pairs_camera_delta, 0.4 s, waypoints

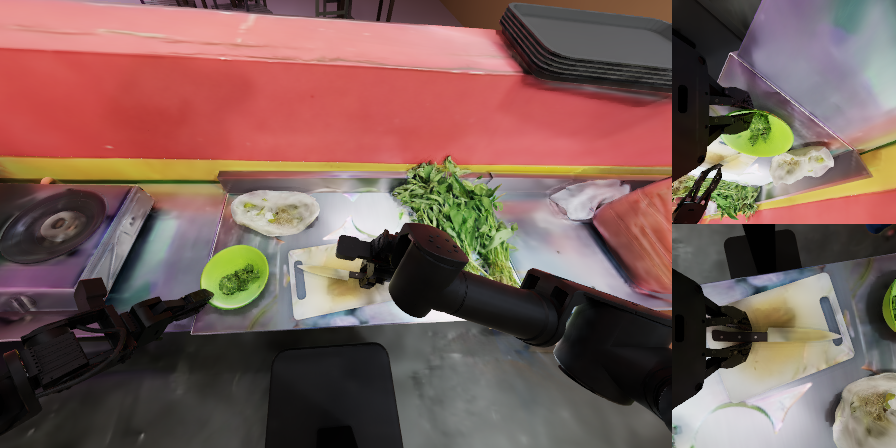R 82 161 624, -22 45 86, 15 -86 49, 23. L -337 197 544, 34 -2 94, 60 -76 -23, 4. Camera 640, 6 -49 -87

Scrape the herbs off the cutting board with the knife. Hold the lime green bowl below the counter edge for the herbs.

R: position x=-1 y=+2 z=+1 rotation rx=-0.5 ry=+0.0 rz=+0.1 grip=+21 | L: position x=-1 y=+0 z=+3 rotation rx=+0.1 ry=-0.2 rz=+0.1 grip=+24
